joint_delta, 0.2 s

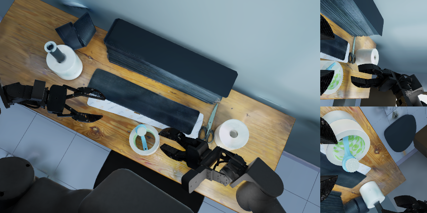R joints -14 -52 56 -114 24 -19 32, 240 32 142, 0 86 -52, 62 40 67, 51. L joints 120 83 60 -107 43 -46 -28, 238 250 217, 32 -89 -34, -94 -34 0, 50. Camera 161 6 1133, 17 9 -98, 44 -90 0

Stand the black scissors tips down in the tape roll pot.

R486483492446505595582510 L500500500500500500500501
